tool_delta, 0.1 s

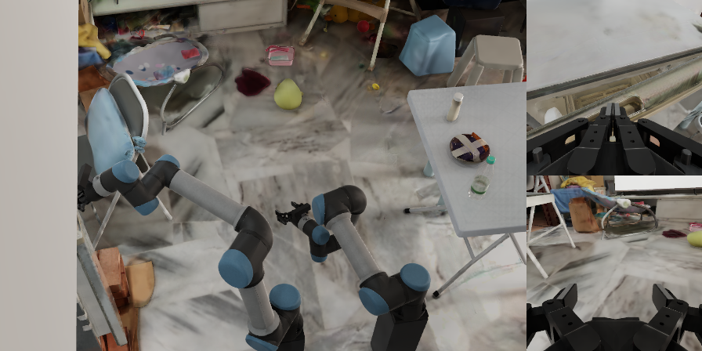R 102 2475 1891, -55 29 78, 82 5 56, 85. L -650 1764 1368, -76 64 5, 6 0 100, 1. Camera 2800, 0 76 65, 100 0 0

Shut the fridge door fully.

R500500500500500500501 L512487522503499498499
